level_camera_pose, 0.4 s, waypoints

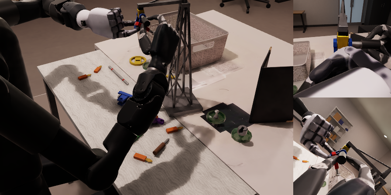R -6 339 845, -46 -15 87, 68 -70 23, 16, tips 6 97 169, 8 138 178, -12 101 122, -23 102 121, -37 101 123. L -34 369 886, 94 22 26, 27 -2 -96, 31, tips 29 107 163, 31 162 168, 30 111 106, 50 114 101, 65 118 97. Camera 683, -1 58 82, 100 1 0
R499585461454485587568430523016t500500500i500500500m500500500r500500500l500500500 L492592472594522526527498404031t500500500i500500500m500500500r500500500l500500500

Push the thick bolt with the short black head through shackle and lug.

R498585463454485587568430524000 L491593472594522525525498403015
